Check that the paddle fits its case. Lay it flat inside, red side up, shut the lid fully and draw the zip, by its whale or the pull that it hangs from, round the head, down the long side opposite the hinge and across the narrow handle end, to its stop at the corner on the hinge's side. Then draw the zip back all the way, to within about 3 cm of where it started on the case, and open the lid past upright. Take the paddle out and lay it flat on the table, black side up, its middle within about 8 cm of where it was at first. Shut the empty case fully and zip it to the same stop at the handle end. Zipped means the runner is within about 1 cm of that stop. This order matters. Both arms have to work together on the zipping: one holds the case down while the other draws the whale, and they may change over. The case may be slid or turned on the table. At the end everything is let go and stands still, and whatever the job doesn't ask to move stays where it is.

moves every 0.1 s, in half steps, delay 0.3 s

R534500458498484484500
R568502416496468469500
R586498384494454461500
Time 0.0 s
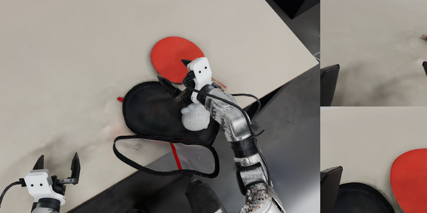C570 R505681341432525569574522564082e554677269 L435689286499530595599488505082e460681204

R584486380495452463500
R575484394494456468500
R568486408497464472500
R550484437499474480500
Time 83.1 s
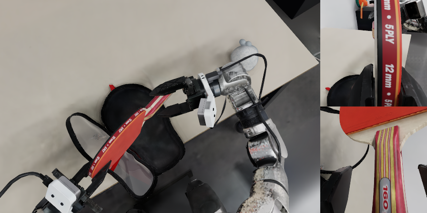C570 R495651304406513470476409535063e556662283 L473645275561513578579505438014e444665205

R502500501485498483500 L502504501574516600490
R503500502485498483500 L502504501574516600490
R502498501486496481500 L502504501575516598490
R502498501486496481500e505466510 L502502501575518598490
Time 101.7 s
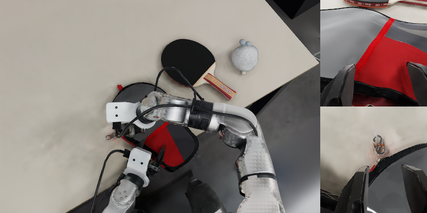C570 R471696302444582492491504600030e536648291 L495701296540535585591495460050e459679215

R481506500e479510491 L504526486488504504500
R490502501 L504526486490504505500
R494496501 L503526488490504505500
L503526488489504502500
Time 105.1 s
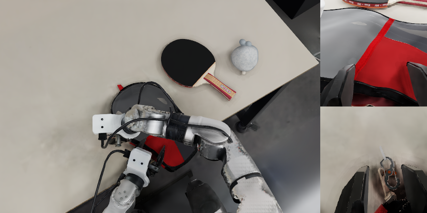C570 R463707300444583493492502600030e526655286 L495701296540535585591495459050e459680214

R503504499501500498484 L501528487488502504500
R500504496498498499492 L501528487488502504500
R500504496498498499493 L501528487488502504500
R500504496498500499493 L501530487488502504500
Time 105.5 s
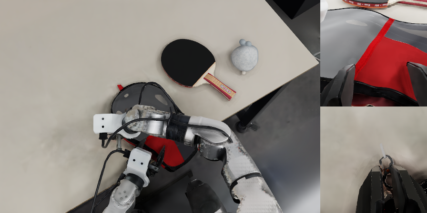C570 R463708301445583495493501600008e526655286 L495702296540535585591495459050e459680214

R500502496 L501530487488502504500
R500502496 L501528487488502504500
R500502496 L501528487488502504500
R501502498 L501528487488502504500
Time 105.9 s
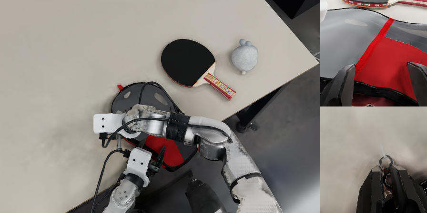C570 R463708301445583495493502600008e526655286 L495702296540535585591495459050e459680214

R501502498 L501528487488502504500
L501528487488502504500
L501528487488502504500
L501530487488502504500
L501528487488502504500
L501528487488502504500
L501528487488502504500
L501528487488502504500
L501528487488502504500
R497494501500500500509 L501530487488502504500
R493486500 L501530487488502504500
R493480500 L501528487488502504500
R491474499 L501528487489502502500
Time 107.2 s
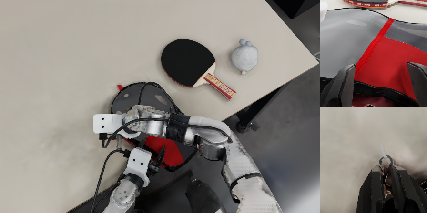C570 R463708301445583495493501600008e526655286 L495702296540535585591495459050e459680214

R491470499 L501528487488500504500
R490464501500498504500 L499528487488500504500
R491464503500498507500 L496530488488500504500
R491466503500498507500 L496530488488500504500
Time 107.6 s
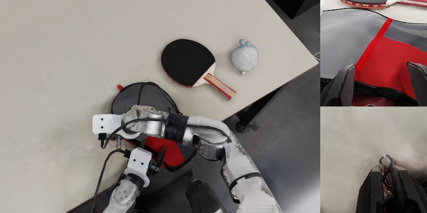C570 R464708301448585495494502600008e525654286 L496701296541534584591494458050e459680214

R490472505502498508500 L496530488490500505500
R490476505503498507500 L496530488490500505500
R488478507503498507500 L496530488490500505500
R488480507503500507500 L496528488488500504500
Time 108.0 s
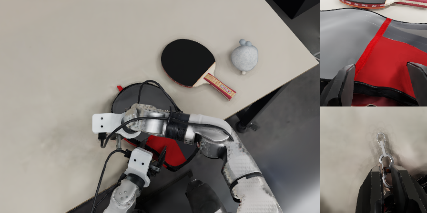C570 R464705300448585494494503600008e526653287 L496701296541534584591494458050e459680214

R488480507503500507500 L496530488488500504500
R488480507503500507500 L496530488488500504500
R490482505503498507500 L496530488488500504500
R490486505501498506500 L496530488488500504500
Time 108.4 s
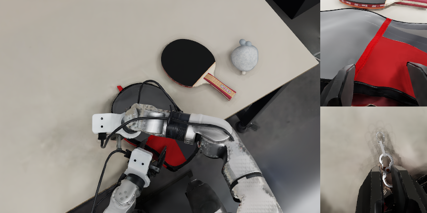C570 R464705300448585494493503600008e526653287 L496701296541534584591494458050e459680214

R489488502 L496530488488500504500
R492490502 L496530488488500504500
R494494498 L496530488487500506500
R494496498 L496530488488500507500
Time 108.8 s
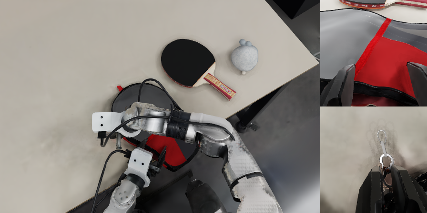C570 R464704301447585494493502600008e526652287 L496701296541534584591494458050e459680214

R497498498 L496530488487500506500
L496530488488500504500
L496530488488500504500
L498530489490500505500
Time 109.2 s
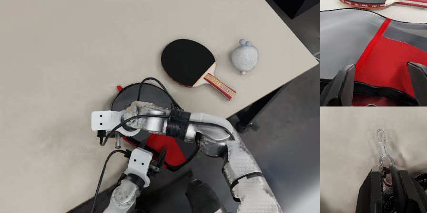C570 R464703301446584495493502600008e526652287 L496701296541534584591494458050e459680214

L498530489488500504500
R503496499500504519490 L496530488488500504500
R505494503498506537491 L496530488488500504500
R499490513498512544493 L499528487488500504500
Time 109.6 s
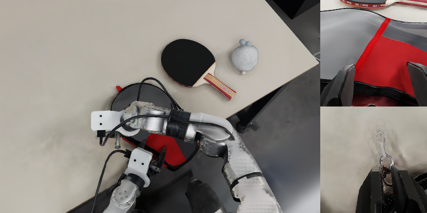C570 R463703301446584495493502600008e527653287 L496701296541534585591494458050e459680214

R486490522498516539493 L499528487488500504500
R483492537501524536493 L499528487488500504500
R484492544501530536493 L499530487488500504500
R483494553503536533493 L499530487488500504500
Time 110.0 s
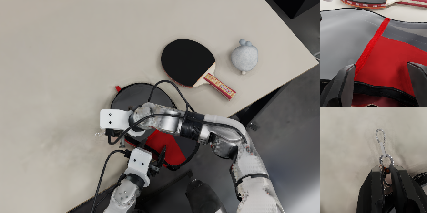C570 R463701302432573496495502600008e534657287 L496701296541534585591494459050e459680214

R482494562504540531493 L499530487488500504500
R487496572506544528493 L500530486488502504500
R493496581507548526493 L500530486488502504500
R501498587510554518493 L500530486488502504500
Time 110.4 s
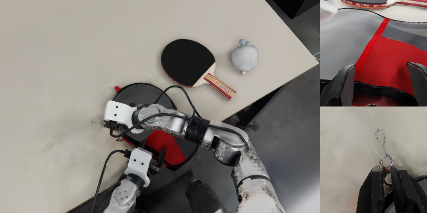C570 R459700309417556510513502599008e536662285 L496701296540534585591495459050e459680214

R511500590509558513493 L499528487488502504500
R524502589507556507493 L500528486488502504500
R535502587507552504493 L500528486488502504500
R546504580506546502493 L500528486488502504500
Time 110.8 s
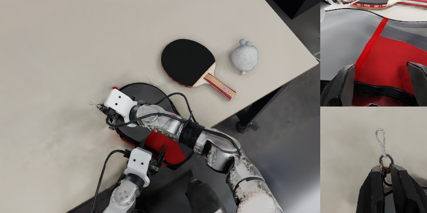C570 R457699321417543535540503592008e532666281 L495701296540534585591495459050e459680214

R553504577506542499493 L499530487488502504500
R561506568504530498493 L499530487488502504500
R566508559504522498493 L500530486488502504500
R573506549504512498493 L501528487488500504500
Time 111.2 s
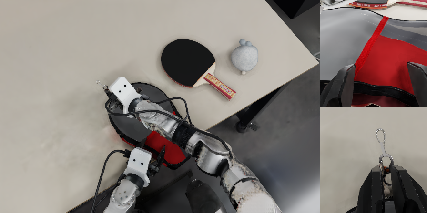C570 R461699335428538559565504576008e527666280 L495701296540534585591495459050e459680214

R580506542503506499493 L501528487488500504500
R587506532501500503493 L499530487488500504500
R584504518497496505493 L500530486488502504500
R584506506494494506493 L500530486488502504500
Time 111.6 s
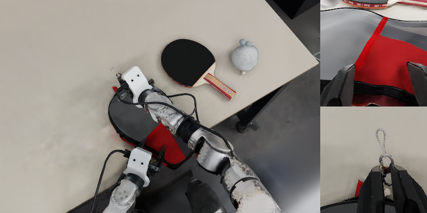C570 R469699343435536566572504569008e528665281 L495701296540534585591495459050e459680214

R579506496493492507493 L500530486488502504500
R561510482492490505493 L499530487488500504500
R551512480493490503493 L497530486488500504500
R531512484494492501493 L500504493493502503510
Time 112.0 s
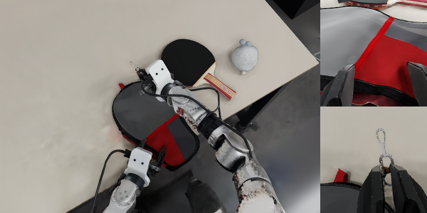C570 R484698347431532565570508571008e540666282 L496701296540534585591495459050e460680214

R516516486494494498493 L504476500497504501510
R508520488495498497493 L512480510484514511506
R509524489494498494493 L521482523472524518500
R512524493494500494493 L528488527464534522500
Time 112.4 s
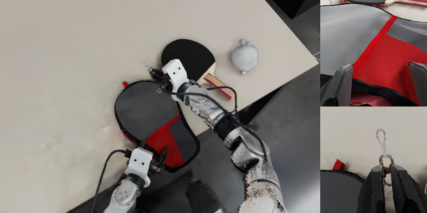C570 R491696346427530562567512573008e548667281 L496701296541536584590494458056e459679216

R512524493494500494493 L536488525464536519500
R512520496494502494493 L533490523463536521500
R511516498496502495493 L534492522460536522500
R507508500 L517512514472522513500
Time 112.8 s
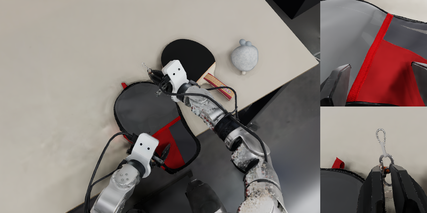C570 R491697345426530560566513574008e548667281 L499700299546555570584498446059e457673227

R504502500 L505532503487510506500
R502502501 L495538497
L489538495
L491532492
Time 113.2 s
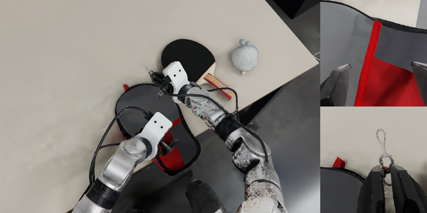C570 R492699345427532560566513574008e549667281 L504701302551572548574493433060e461663241

L492526490494500506500
L491524487490498505500
L490524486490498505500
L491524487490498505500
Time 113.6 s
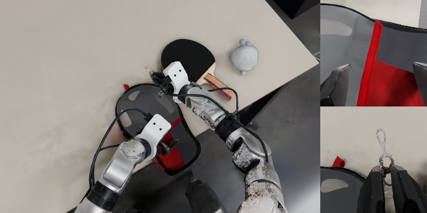C570 R492699345427533560567513573008e549667281 L504702303554567551572495431060e461665240

L491524487490498505500
L490524486490498505500
L491524487490498505500
L491524487490498505500
L490524486490498505500
L490524486490498505500
L491524487490498505500
L491524487491498506500
R511500498501502498493 L488526490491498506500
R523500494502506497493 L484528492490498505500
R539500484500500500493 L485528490488498507500
R548498476497494505493 L485528490490498508500
R549498468496488509493 L486528489490498508500
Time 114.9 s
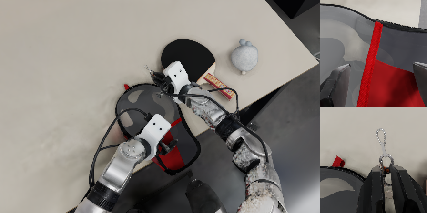C570 R493699345428533561567512573008e550667280 L505702303554567551572495430060e461665240

R548498462496486509493 L486528489490498508500
R543498456495486511493 L486528489490496508500
R540500449495486511493 L486528489489496510500
R535498446498486511493 L486528489489496510500
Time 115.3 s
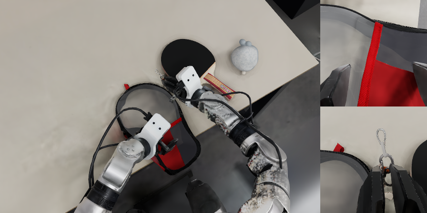C570 R501699340425531558564514575008e558668277 L505702304555566550571494430060e461665240

R530498443502486508493 L485528486489496510500
R523498439503486507493 L485528486490496508500
R521498435503486507493 L485528486490496508500
R517498433503484507493 L484528488488498507500
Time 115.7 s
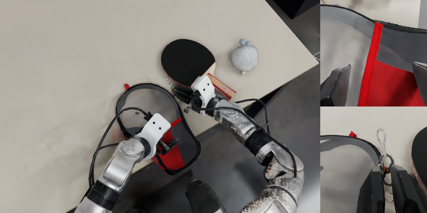C570 R508699332419528552557518580008e566668272 L505702304555567550571494430060e461665240

R515496431503484509493 L484528488488498507500
R513496435505484508493 L484528488490496508500
R515496436503484507493 L485528486490496508500
R514496445504484505493 L485528486489496510500
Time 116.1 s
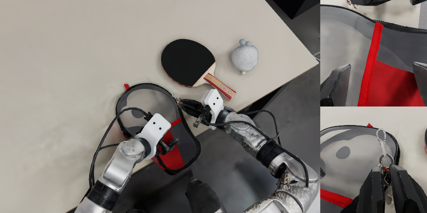C570 R512699322415523547551519584007e572667266 L505702304555567550571494430060e461665240

R514496452502486504493 L485528486487498509500
R511498469501490503493 L485528486487498509500
R505498482502494501493 L485530486488496507500
R504498491 L484528488490496508500
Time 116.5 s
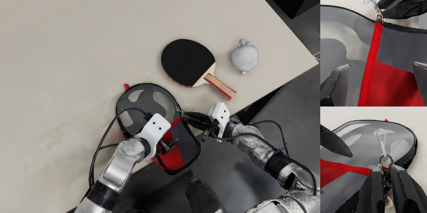C570 R515699313411519541544519588007e576666261 L505702304555566551571494430060e461665240

R503498492 L485528486490496508500
R503498492 L485528486490496508500
R503498492 L485528486488496507500
R502498494 L485528486488498507500
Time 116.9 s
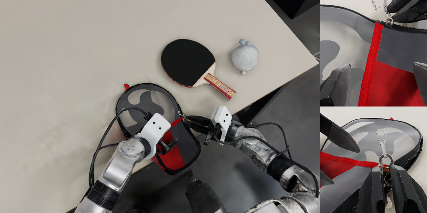C570 R515699311410519539542519589007e577666260 L505702304555567550571494430060e461665240

R500498496 L485528486488498507500
L484528488487496509500
L484528488487496509500
L484530488487496509500
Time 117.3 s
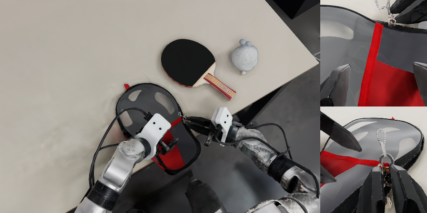C570 R516699310409518538542519589007e577666260 L505702304555566551571495430060e461665240

L485528486488496507500
L485528486488496507500
R505498489503494499493 L485528486490496508500
R510498478507490500493 L485528486488496507500
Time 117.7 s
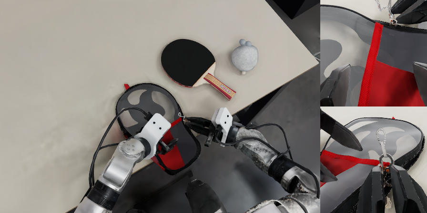C570 R516699310409518538541519589007e578666259 L505702304555567550571494430060e461665240

R518498464510484499493 L485528486488496507500
R523498457513482499493 L485528486488496507500
R529496452516478498493 L485528486488496507500
R531496451516478498493 L485528486488496507500
R527496451516478501493 L485528486488496507500
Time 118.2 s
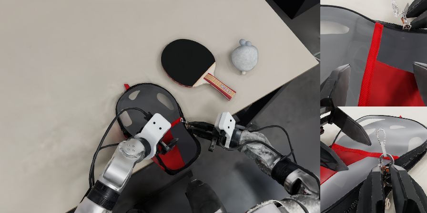C570 R518699305407518533536516592007e579665258 L505702304555567551571495430060e461665240

R522496450516480501493 L485528486488496507500
R514496449518480502493 L485528486488496507500
R507496448519482500493 L485530486488498507500
R499496450523482501493 L485530486488498507500
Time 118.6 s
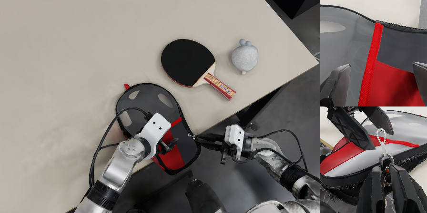C570 R522698297404517522524509597007e581663255 L505702304555566551571495430060e461665240

R493496448527482498493 L485530486488496507500
R484496451529484500493 L483530486487496509500
R476498452531482501493 L483530486487496509500
R473496457527482503493 L480530487487496509500
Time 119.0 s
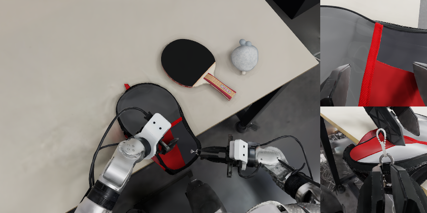C570 R523698287402515510510497599007e582663251 L505702304556566550571494429060e461665240

R474498459525484502493 L480530487489494510500
R483496475515490503493 L480530487489494510500
R490496486508496503493 L479530489489494510500
R497496493 L480530487489494510500
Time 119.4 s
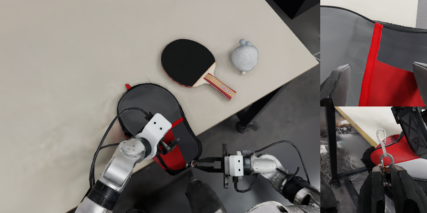C570 R519698280401516503499480598007e582665250 L506702304556566550570494429060e461665241

R499496494 L479530489489494510500
R499496494 L479530489489494510500
R499496494 L480530487487496509500
R499496497 L477530488487496509500
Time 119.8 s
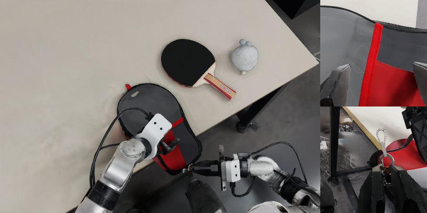C570 R518698278401516500496475597007e581665249 L506702304556566550570494429060e461665240

R499496497 L477530488487496509500
R499496497 L479530489489494510500
L477532488488494511500
L477532488488494511500
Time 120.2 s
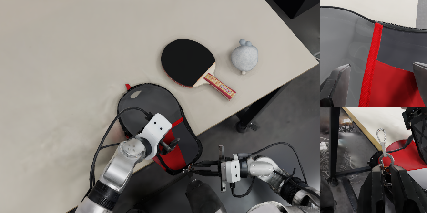C570 R518698277401516500496475597007e581665249 L506702304557566550570494429060e461665240

L477532488488494511500
L477532488488494511500
R493500488508496498493 L480530490488494511500
R489502476519492496493 L482530491488494511500
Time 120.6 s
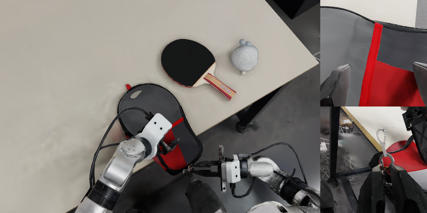C570 R518698277401515500497475597007e581665249 L506702304557566550570494429060e461665241

R477504469526488493493 L480530490488494511500
R470504469526488493493 L478532490489494510500
R463504472524490492493 L476532489489494510500
R461506475526490493493 L476532489489494510500
R458506485522494488493 L476532489488494511500
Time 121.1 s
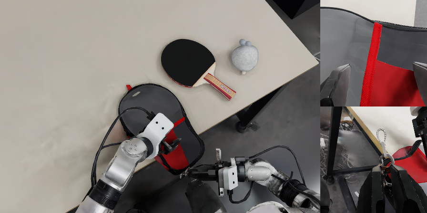C570 R515698274401517499493466594007e581666247 L507702304557566550570494429060e462665241

R454506490516498486493 L476532489488494511500
R456504498512502484493 L476530489489494510500
R456504505511506486493 L476530489489494510500
R459502509510506488493 L479528489489494510500
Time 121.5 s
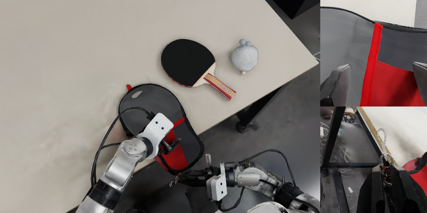C570 R509699271403523497487455588007e580667245 L507702304557566549570494429060e462665241

R462502511509506489493 L480528490489494510500
R476502511507506493493 L481528488489496510500
R487500509505504496493 L483528486487496509500
R493500507 L483528486488496507500
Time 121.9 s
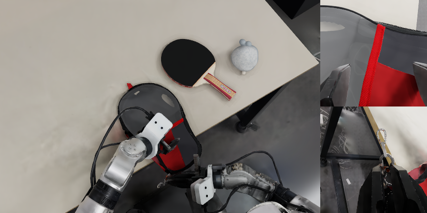C570 R503700270405530499484451586007e579669244 L506702304556566550570494429060e461665241

R495498508 L483528486488496507500
R496498507 L483528486488496507500
R496498507 L483528486487496509500
R496498507 L483528486487496509500
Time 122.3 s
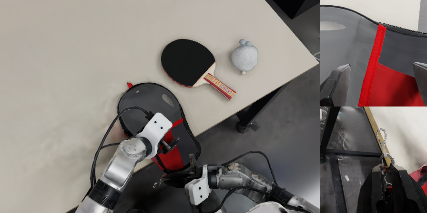C570 R500700271406534501483450585007e578670245 L505702304555566550571495430060e461665241

R497498505 L483528486488496507500
R498498506 L483528486488496507500
R500498504 L484528488488496507500
L484528488488496507500
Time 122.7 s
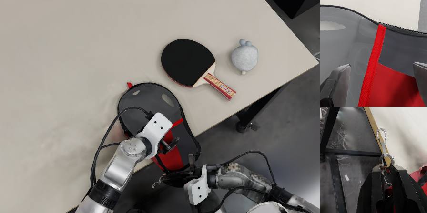C570 R500700271406534501483450585007e578670245 L505702304555566550571495430060e461665241

L483528486487496509500
L483528486487496509500
R499500502500502500517 L483528486487496509500
R499500502500502500517 L483528486488496507500
R501504498498500499512 L483528486490496508500
R510520499495500492500 L483528486490496508500
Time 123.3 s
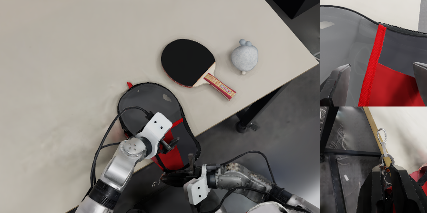C570 R500699271406533502484449584009e578670245 L505702304555566550571495430060e461665241

R508518498495500492500 L483528486490496508500
R507512497496500495500 L483528486488496507500
R504508498 L483528486488496507500
R518478502 L484502485491498506500
